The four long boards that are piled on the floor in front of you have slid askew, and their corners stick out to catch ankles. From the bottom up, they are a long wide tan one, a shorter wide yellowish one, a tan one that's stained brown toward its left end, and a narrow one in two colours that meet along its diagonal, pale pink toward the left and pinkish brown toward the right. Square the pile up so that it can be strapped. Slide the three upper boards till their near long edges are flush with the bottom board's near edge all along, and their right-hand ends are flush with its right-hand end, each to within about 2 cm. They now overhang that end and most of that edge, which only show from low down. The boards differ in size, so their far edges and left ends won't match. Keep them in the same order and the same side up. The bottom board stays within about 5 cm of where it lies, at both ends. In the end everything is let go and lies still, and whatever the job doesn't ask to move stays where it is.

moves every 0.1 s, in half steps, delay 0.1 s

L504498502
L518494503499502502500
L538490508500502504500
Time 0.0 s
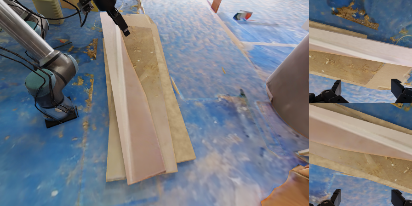C551 R476585411540588526448498585088 L404581532543587525450500587087

L566484513499504508500
L596480519497506512500
L625482527497508516500
L655488534497510518500
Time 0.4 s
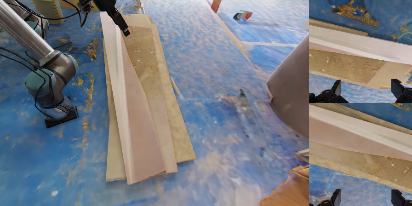C551 R476585411540588526448498585088 L412578534541588523452499588087

L684498542495512522500
L710514548494514524500
L733536556493514525500
L749564563493516525500
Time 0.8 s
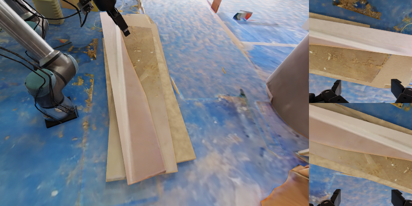C551 R476585411540588526448498585088 L435578539533592520457496590087

L694558550494512519500
L701582553493512521500
L707608556492512523500
L725642563492514525500
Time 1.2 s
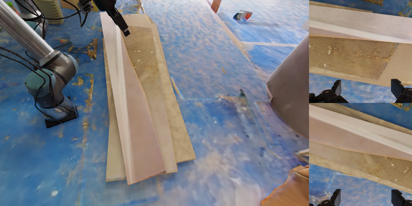C551 R476585411540588526448498585088 L461586546526595515462495592087

L681622551494512519500
L683650554491512520500
L681674555491512520500
L640644544493510517500
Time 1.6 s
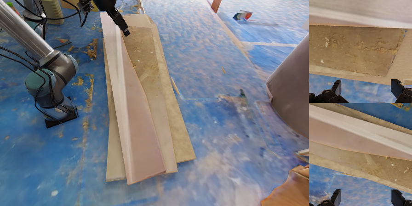C551 R476585411540588526448498585088 L484603552518598511468495595087

L645670547492510518500
L641692547492512518500
L641718547490512519500
L608678537492510514500
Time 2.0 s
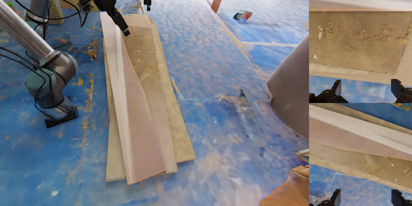C551 R476585411540588526448498585088 L500620557512599508472496596087

L598686535492508514500
L584686532492508514500
L576688530492508514500
L567680526492508514500
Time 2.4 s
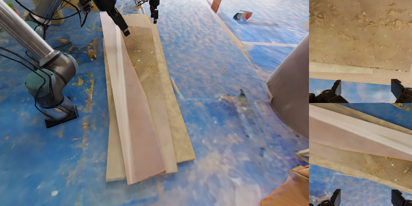C551 R476585411540588526448498585088 L513643562506600504476497597087

L552656522493506510500
L535618515494504508500
L522578509498504506500
L510548507
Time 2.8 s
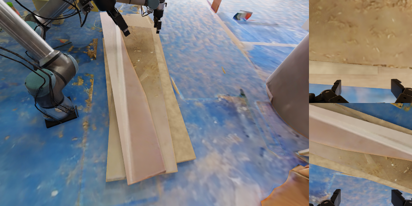C551 R476585411540588526448498585088 L520663565501600501479499598087

L505526504
L501514503
L501508503
L501504503
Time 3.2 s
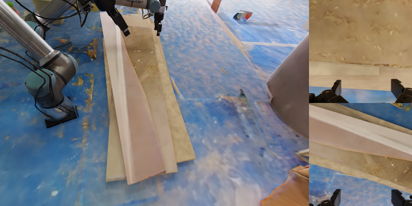C551 R476585411540588526448498585088 L521666565500600501480499598087

hold
hold
hold
hold
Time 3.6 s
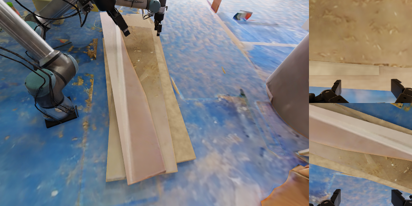C551 R476585411540588526448498585088 L521666565500600501480499598087

hold
L498512499500498500460
L499524497500498500460
L501536498500498500460
L501542498
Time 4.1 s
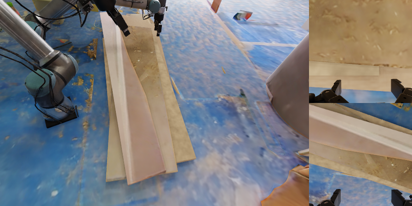C551 R476585411540588526448498585088 L521667565500600501479499598081

L499546497500500500460
L496548498500500500460
L491538496500500500460
L486528496500500500460
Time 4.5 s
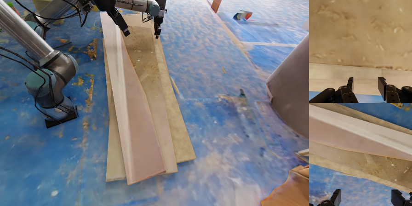C551 R476585411540588526448498585088 L521672565500600501479499598041

L481518494500500500465
L478506495500500500478
L476498494501500498491
L474496495501500498493
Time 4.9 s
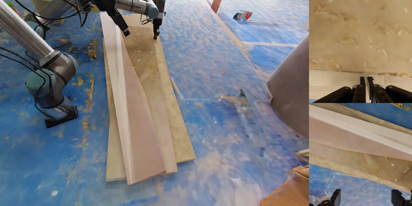C551 R476585411540588526448498585088 L518676564499600501479499598001

L474496495
L475494493
L472496495
L470498494
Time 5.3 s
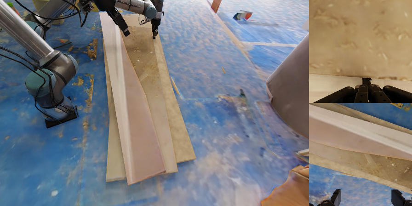C551 R476585411540588526448498585088 L516676564500600501479499598000

L470498494
L468498493
L470498494
L470498494
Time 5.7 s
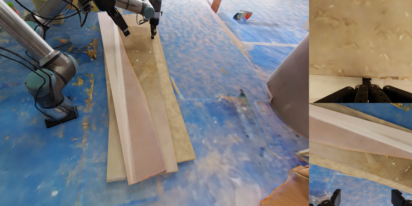C551 R476585411540588526448498585088 L512676563500600501479499598000

L470498494
L470498494
L468500493
L468500493
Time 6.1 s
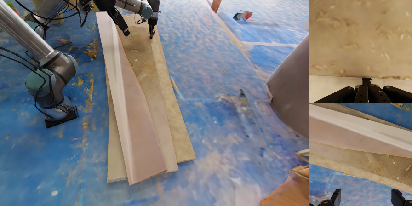C551 R476585411540588526448498585088 L509675563500600501479499598000

L468500493
L468500493
L471498492
L471498492
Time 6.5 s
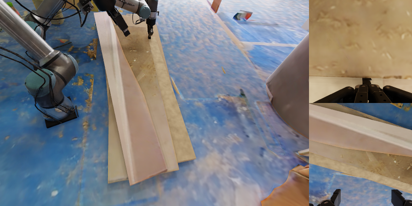C551 R476585411540588526448498585088 L506676562500600501479499598000

L471498492
L468498493
L468498493
L468498493
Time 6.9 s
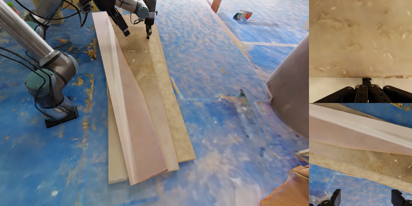C551 R476585411540588526448498585088 L503675561500600501479499598000

L468500493
L470500494
L470500494
L470498494
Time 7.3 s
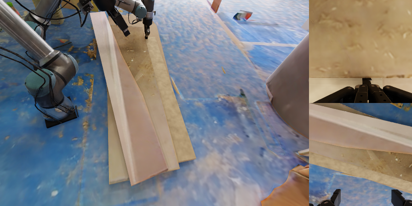C551 R476585411540588526448498585088 L500676561500600501479499598000

L468498493
L468498493
L469498491
L471498492
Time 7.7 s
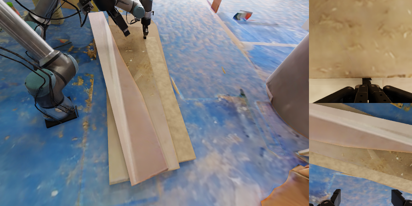C551 R476585411540588526448498585088 L496675560500600501479499598000

L471500492
L471500492
L475490493
L480482496
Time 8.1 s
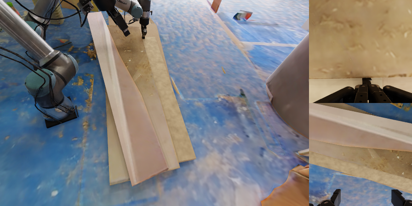C551 R476585411540588526448498585088 L494675559501600501479499598000

L493444497
L504408500
L508414501
L510430502
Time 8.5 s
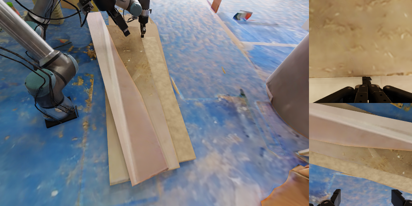C551 R476585411540588526448498585088 L492671559500600501479499598000

L506456501
L503476499
L503486499
L501492498
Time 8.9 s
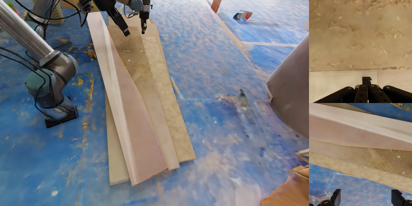C551 R476585411540588526448498585088 L493664559500600501479499598000

L501496498
hold
hold
L500504500
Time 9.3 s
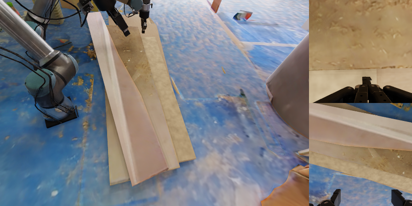C551 R476585411540588526448498585088 L493663559500600501479499598000

L500504500
L500504500
L500504500
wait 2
L494500499
L477492499
L451480497
L418462493499500497500
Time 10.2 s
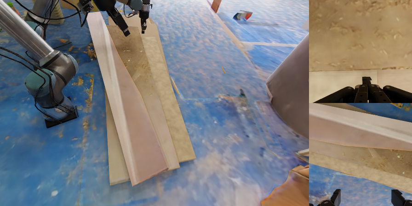C551 R476585411540588526448498585088 L492664559500600501479499598000

L380448490501500494500
L344442483499500493500
L310440477501500492500
L281446468502500490500
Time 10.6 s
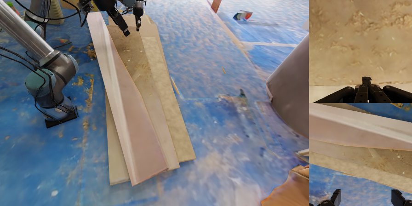C551 R476585411540588526448498585088 L480659558501600501479500598000

L256456459502500490500
L237470449502500490500
L294482458501500492500
L286496450501500492500
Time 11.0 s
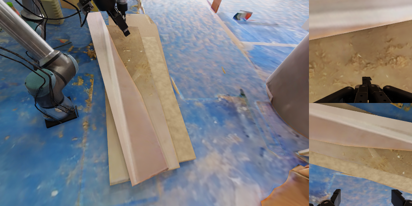C551 R476585411540588526448498585088 L452653553505600501479500598000

L280512445501500492500
L264526436502500490500
L256542429502500490500
L264554427502500490500
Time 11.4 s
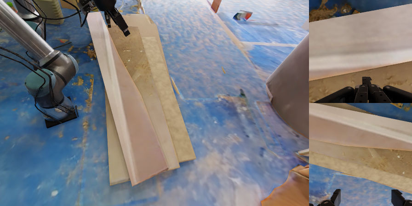C551 R476585411540588526448498585088 L426654547509600502479500598000

L282560429503500493500
L310562436503500493500
L347556446502500494500
L388544461
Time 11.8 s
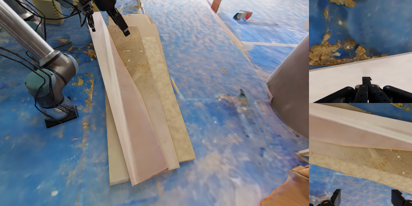C551 R476585411540588526448498585088 L396661537512599503479500598000

L429530474
L461516485
L479508493
L490502498
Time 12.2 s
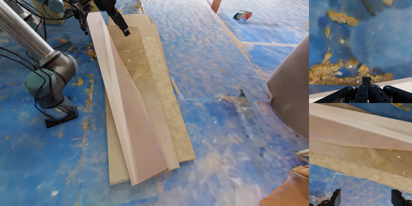C551 R476585411540588526448498585088 L388665534513599503479499598000

L496500500
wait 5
R507502494
R529508478498504504500
R562518452495506507500
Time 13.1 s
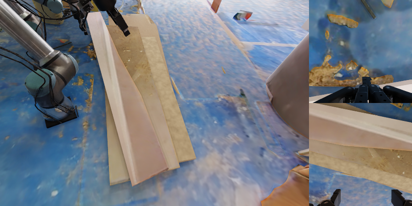C551 R477585411539588526448498585088 L387665534513599503479499598000

R600532419493512512500
R638552381489516515500
R669576344487518521500
R639564368488516517500
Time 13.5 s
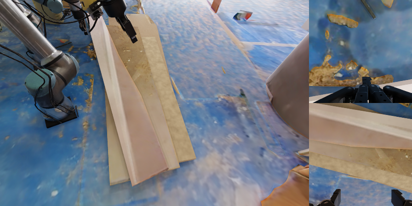C551 R487588403537590522451498587088 L388665534513599504479499598000

R653586341488518519500
R662612313486520522500
R629594344490516519500
R640626314488518523500
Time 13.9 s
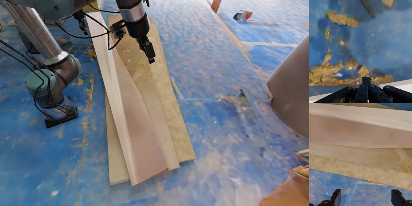C551 R508600381529595514459499591088 L388665534513599504479499598000

R640656288489518526500
R611630326491514520500
R610660299490516524500
R576622352493512517500
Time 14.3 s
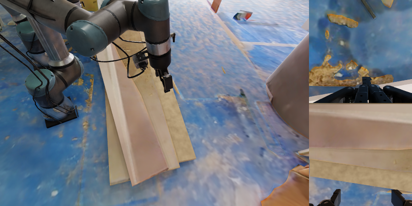C551 R523616359521597508465500594088 L388665534513599504479499598000

R576652326491514520500
R570680306492516523500
R553650340494512519500
R547670329493514521500
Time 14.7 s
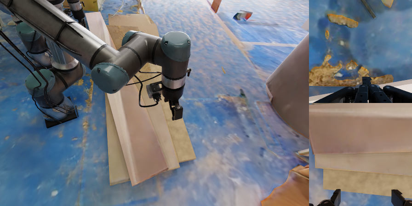C551 R533635338512599504471500596088 L388665534513599504479499598000

R535676332493512521500
R524680336493512521500
R514666354496510520500
R507630388496508516500
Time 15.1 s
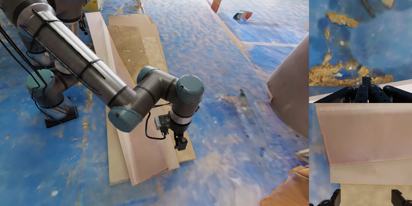C551 R536653321505600501475500597088 L388665534513599504479499598000

R504588425498506510500
R501552457499504506500
R501526477
R501512487
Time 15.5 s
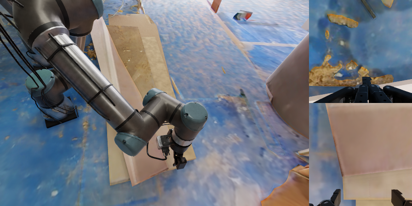C551 R537666310500600500478500598088 L388665534513599503479499598000

R501506494
R500502496
hold
hold
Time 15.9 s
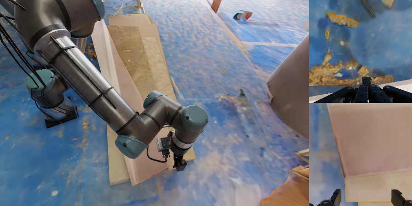C551 R537667309499600500479499598088 L388665534513599503479499598000

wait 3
R501506503498500499460 L500512500
R501512503498500499460 L501522498
R501518503498500499460 L503532499
R499524502 L503538499
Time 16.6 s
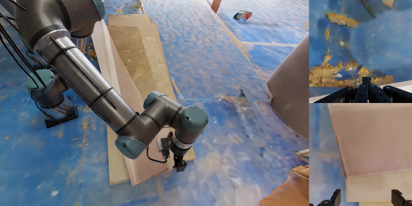C551 R537667309500600500479500598082 L387666534513599503479499598000

R499526502500500500460 L504542500
R499526502500500500460 L504544502
R491524501500500500460 L504546502
R483522499500500500460 L504546502
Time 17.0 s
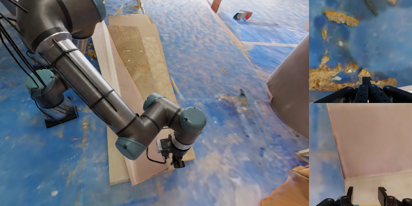C551 R537670309500600500479500598040 L388672534513599503479499598000

R473516497500500500460 L508544501
R466510494500500500472 L512540503
R460504492500500500486 L520530504
R458500491500500500492 L528522505
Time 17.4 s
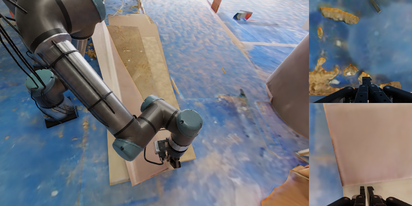C551 R534672309499600500479500598003 L389677534513599503479499598000

R456500490 L534512508
R454500491 L538506508
R454500491 L540502508
R454500491 L542500509
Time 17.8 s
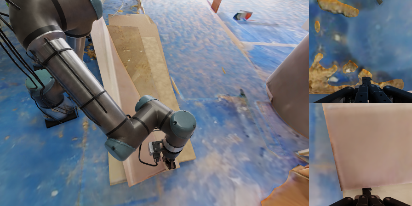C551 R529672308499600500479500598000 L392679535513599503479500598000

R454500491 L542498509
R454500491 L544498510
R454500491 L544498510
R454500491 L544498510
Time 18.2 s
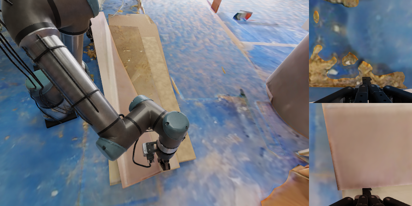C551 R523672306499600500479500598000 L397679536513599503479499598000

R454500491 L544498510
R454500491 L544498510
R463500495 L535496509
R466500494 L535496509
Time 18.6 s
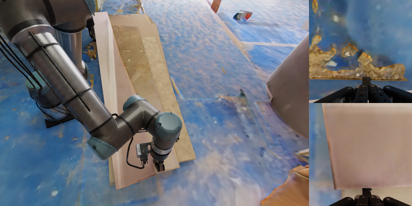C551 R518672305499600500479500598000 L402679537513599503479499598000

R467500495 L534496508
R473500497 L528498505
R479496498 L530498506
R486492498 L530498506
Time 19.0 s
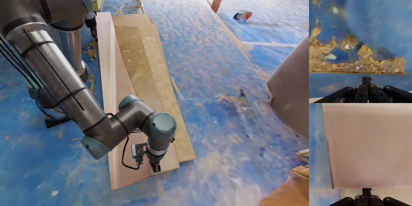C551 R515672305499600500479500598000 L404679538513599503479499598000

R489490500 L528498505
R494486499 L524498506
R497484501 L520498504
R499482502 L516498503
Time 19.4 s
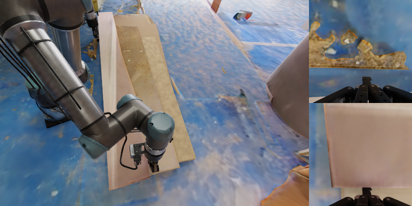C551 R514671304499600500479500598000 L407679538513599503479499598000

R502480501 L514498504
R504480502 L512498503
R504480502 L512498503
R504482502 L510496502
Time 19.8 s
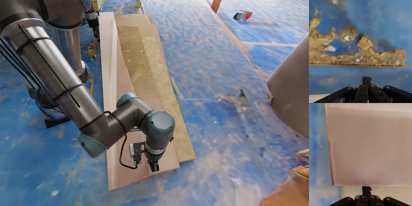C551 R514669304499600500479500598000 L408679538513599503479499598000

R506482502 L510496502
R504484502 L508496501
R504486502 L508498501
R504488502 L508498501
